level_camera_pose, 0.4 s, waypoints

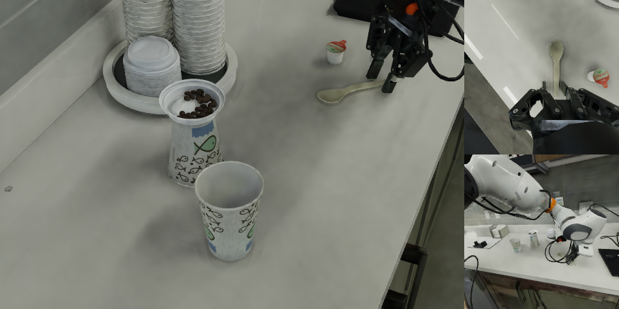R 250 733 1017, -31 93 -18, -45 3 89, 39. Camera 751, 0 66 75, 100 1 0
R562683504469593482455503589039

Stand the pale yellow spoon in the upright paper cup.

R562685508469594485456500590039
